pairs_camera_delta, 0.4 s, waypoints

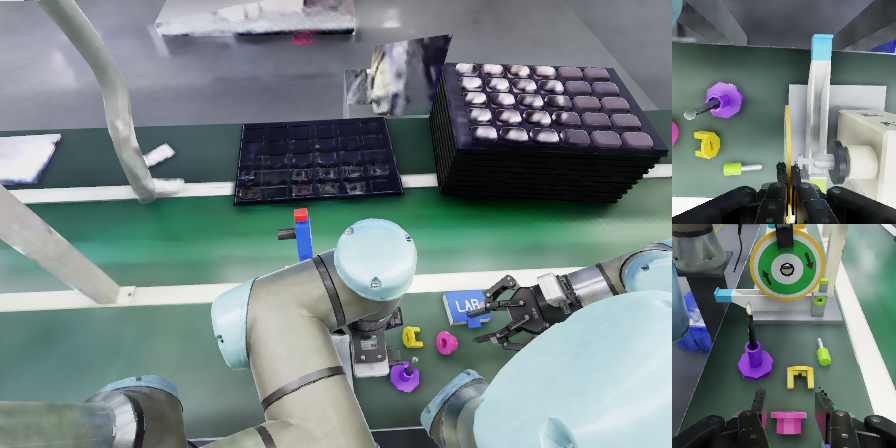R 262 189 650, -74 43 52, -9 -82 56, 42. L 36 179 594, 0 49 87, -100 7 -5, 4. Camera 770, 0 -56 -83

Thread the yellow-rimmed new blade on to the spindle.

R: position x=+0 y=+0 z=+0 rotation rx=+0.1 ry=+0.0 rz=-0.1 grip=-1 | L: position x=-12 y=+2 z=+0 rotation rx=+0.1 ry=+0.0 rz=+0.0 grip=-4
